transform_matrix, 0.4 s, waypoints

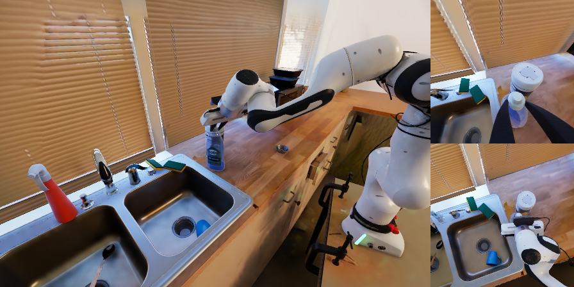R 677 81 489, 56 -28 -78, -45 -89 0, 33. Camera 250 736 855, 48 -73 -49, -84 -54 -1
matrix: 0.696 -0.449 0.560 0.677 -0.351 -0.893 -0.280 0.081 0.627 -0.001 -0.779 0.489; gripper: 0.033

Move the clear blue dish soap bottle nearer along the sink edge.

matrix: 0.686 -0.458 0.565 0.679 -0.354 -0.889 -0.290 0.079 0.635 -0.001 -0.772 0.486; gripper: 0.022
